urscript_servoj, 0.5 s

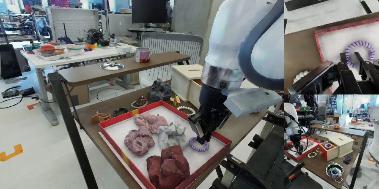R joints 7 33 0 -141 -5 175 22, 447 63 21, 0 0 -100, 17 99 0, 20. Camera 278 428 336, 69 -55 -46, -61 -79 4
servoj([0.1196, 0.5733, -0.0031, -2.4655, -0.0823, 3.0587, 0.3816])
rq_move(196)

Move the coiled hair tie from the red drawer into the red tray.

servoj([0.0352, 0.3720, -0.0001, -2.4755, -0.0479, 2.8688, 0.4008])
rq_move(198)
